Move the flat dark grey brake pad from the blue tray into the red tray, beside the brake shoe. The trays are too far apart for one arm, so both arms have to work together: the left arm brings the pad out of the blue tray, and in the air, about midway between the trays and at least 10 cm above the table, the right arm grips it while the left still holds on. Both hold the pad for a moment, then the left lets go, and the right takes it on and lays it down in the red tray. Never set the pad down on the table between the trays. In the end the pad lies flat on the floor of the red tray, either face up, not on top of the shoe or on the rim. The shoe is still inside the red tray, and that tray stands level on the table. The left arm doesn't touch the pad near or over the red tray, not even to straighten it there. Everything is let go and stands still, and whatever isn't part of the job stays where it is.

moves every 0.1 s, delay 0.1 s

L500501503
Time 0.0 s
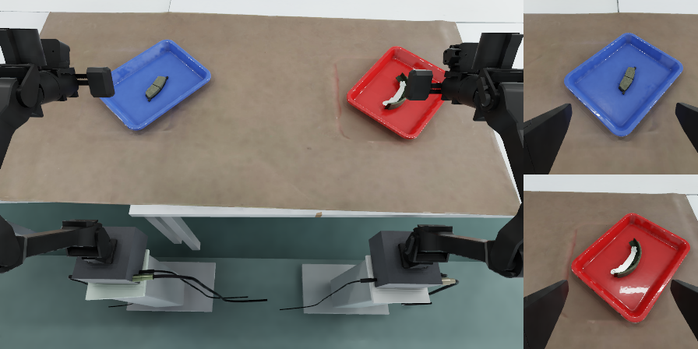C565 R606642377501563577600500499086 L399642378503565576600499498087

L502506511498502501500
L504512522497505502500
L505519532495508502500
L506526541494509503500
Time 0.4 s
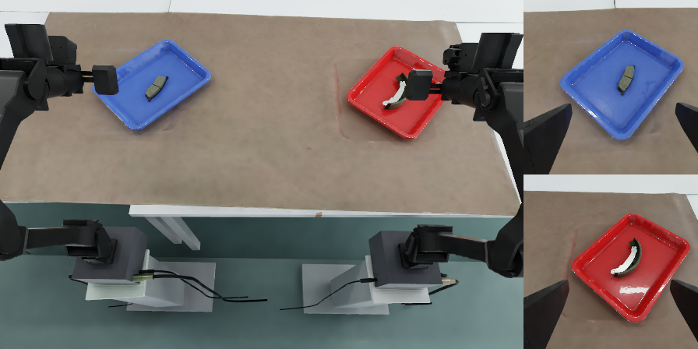C565 R606642377501564577600500499086 L400645384505568573600500493087

L508535546493510503500
L508542548493511503500
L509548548493512502500
L508553545493513502500
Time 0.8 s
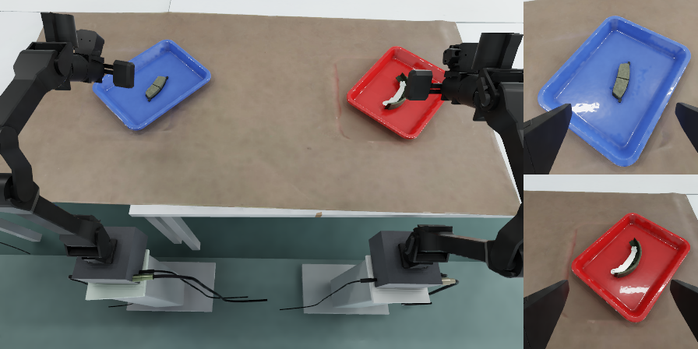C565 R606642377501564577600500499086 L404661402513575565598502478087

L508557541493513502500
L507557536494511501500
L507554529495510501500
L505547522496508501500
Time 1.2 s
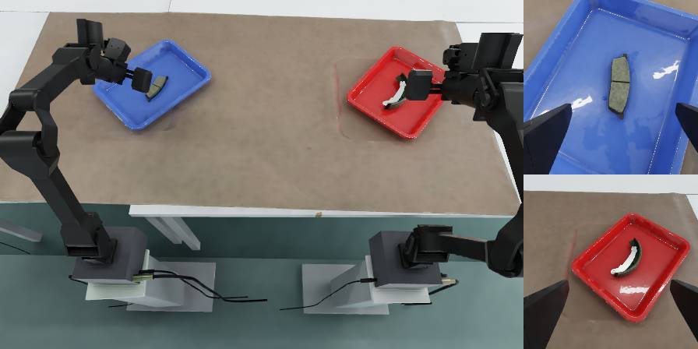C565 R606642377501564577600500499086 L407684418521581554593501462087

L503536515497506500500
L501521509499504500500
L500509504
L500501502
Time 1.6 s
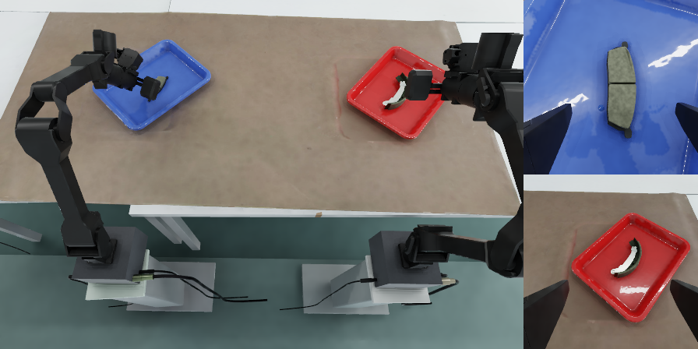C565 R606642377501564577600500499086 L409697422525583550589500455087

hold
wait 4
L500503501500499500478
L501506503500499500478
L501510503499500500492
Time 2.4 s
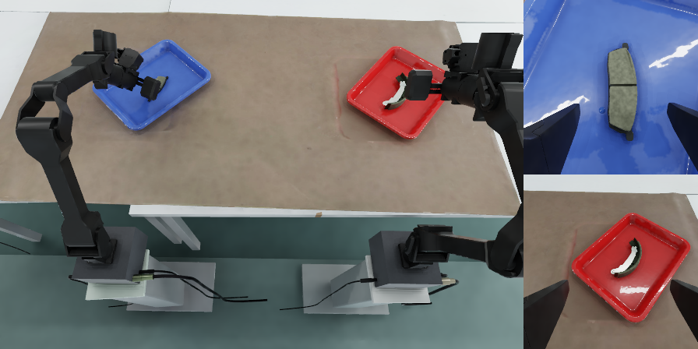C565 R606642377501564577600500499086 L409697423525583550589500455064

L501509503499500500510
L501506503
L501506502
L501506502
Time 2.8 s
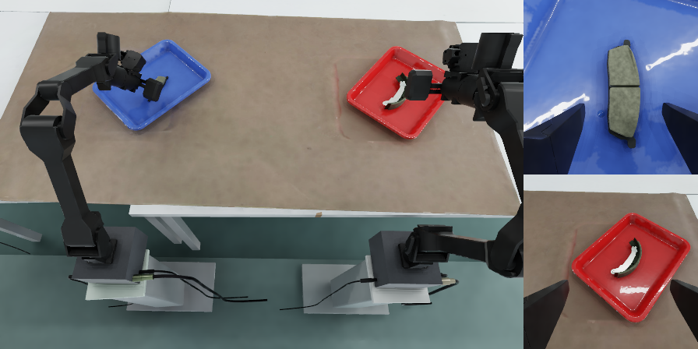C565 R606642377501564577600500499086 L409700424525583550589500455064

L501506502
L501505501
L500504501
L500504501
